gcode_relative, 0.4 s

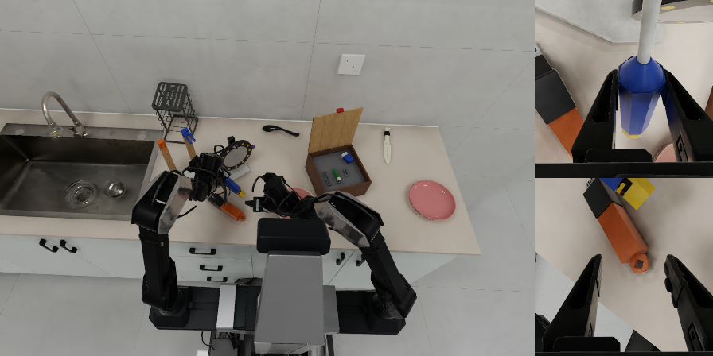R 314 89 106, 39 65 -65, 32 -76 -56, 46. L 408 207 120, 65 -16 -75, 48 -67 56, 29. Camera -172 47 1051, 53 0 -85, 2 -100 2

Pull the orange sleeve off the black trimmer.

T1 G91 G1 X3.0 Y23.1 Z-17.6 A-8.9 B-8.1 C10.9 S50.0
T2 G91 G1 X7.2 Y26.6 Z24.5 A13.9 B-7.5 C1.8 S0.0
